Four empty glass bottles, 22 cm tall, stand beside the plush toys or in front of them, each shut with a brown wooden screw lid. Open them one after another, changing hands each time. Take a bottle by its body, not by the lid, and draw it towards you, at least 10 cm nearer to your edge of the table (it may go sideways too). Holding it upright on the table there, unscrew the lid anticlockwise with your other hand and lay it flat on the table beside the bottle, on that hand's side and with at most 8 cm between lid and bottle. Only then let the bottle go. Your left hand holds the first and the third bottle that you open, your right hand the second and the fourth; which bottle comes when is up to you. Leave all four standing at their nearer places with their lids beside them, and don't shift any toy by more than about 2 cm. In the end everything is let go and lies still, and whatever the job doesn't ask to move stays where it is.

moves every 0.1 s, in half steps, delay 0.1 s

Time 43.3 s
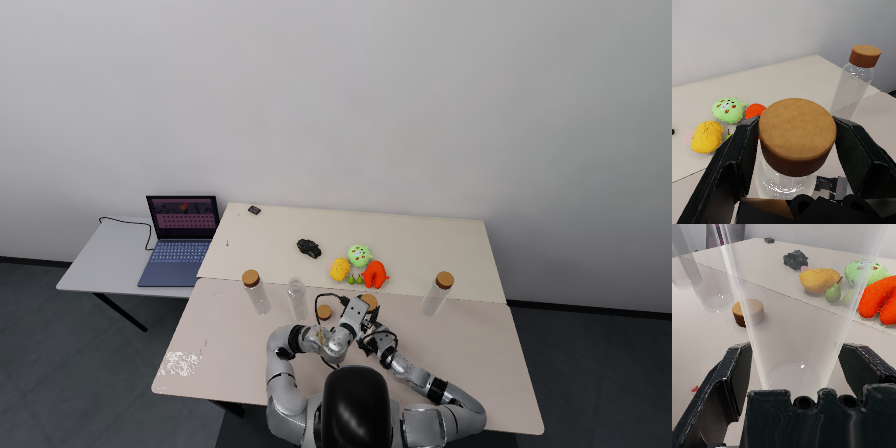C550 R521736342444529578581501558063e582716279 L524692343555523580583500444048e464704318

L500504503
L497504506
L497502506
L497502506
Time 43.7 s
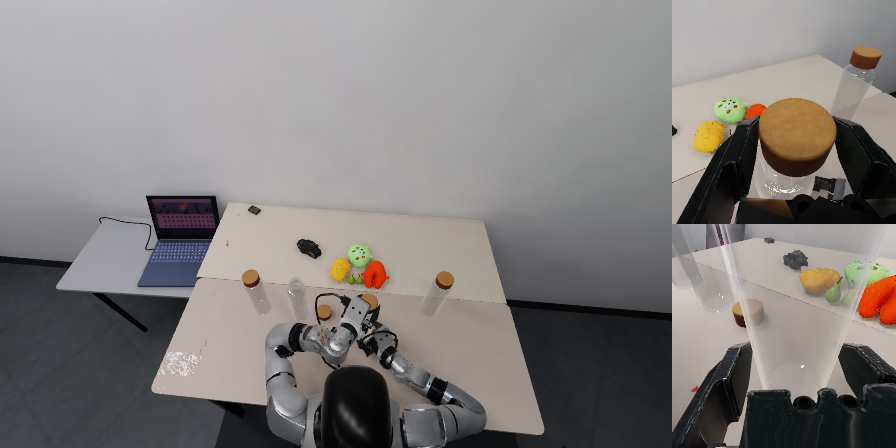C550 R521736342444529578581501558063e582716279 L524692343554524581583500444048e463701319

L497502506
L497502506
L497502506
L497502503
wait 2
L479500511501500499490
L460498520503502497490
L441494527507504495490
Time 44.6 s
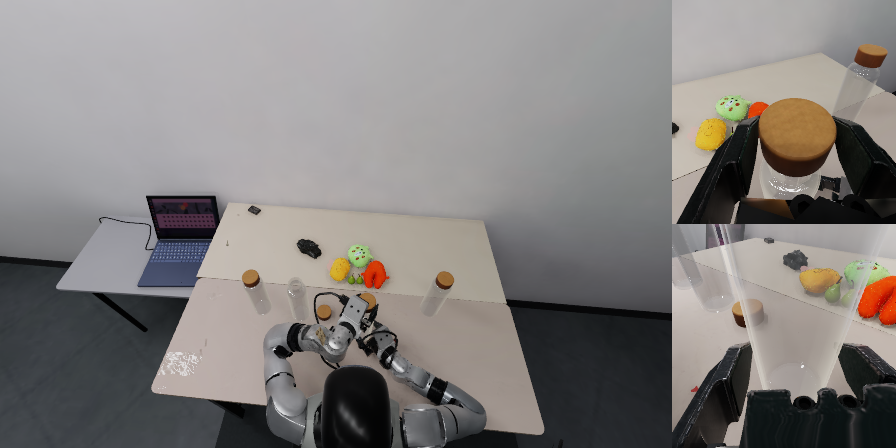C550 R521736342444529578581501558063e582716279 L522693344553525581584499445048e460702317

L435492525508508494490
L444490520510506495490
L451498512510506495490
L451508510508506497490
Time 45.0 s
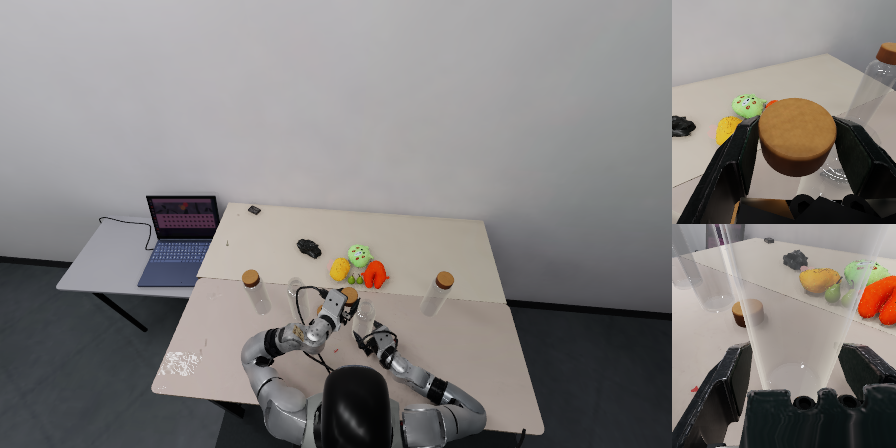C550 R521736342444529578581501558063e582716279 L511694349555523580582498443048e447703310

L449524505506502500490
L457528499506504503490
L471544490503504503490
L477556487502504504490
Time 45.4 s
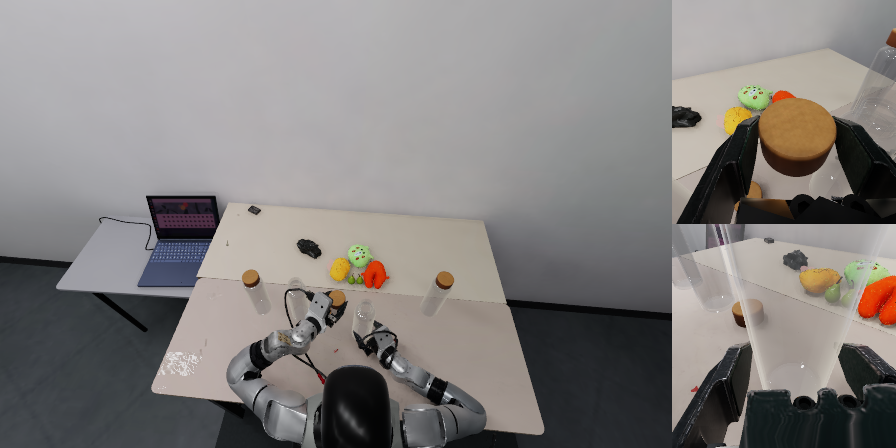C550 R521736342444529578581501558063e582716279 L502701349557524578581498442048e440707300

L488540489
L497540489504504504490
L502552486503504506490e494516465
L505568480499506507490e495518461
